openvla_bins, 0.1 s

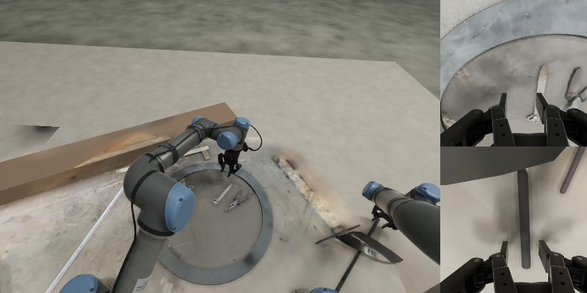R 777 373 979, -4 66 75, -65 -59 49, 42. L 31 140 1074, -22 81 54, 79 47 -38, 41. Camera 977, 3 -66 -75

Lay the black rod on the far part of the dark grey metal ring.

128 130 130 128 128 128 112 128 128 128 128 128 128 118
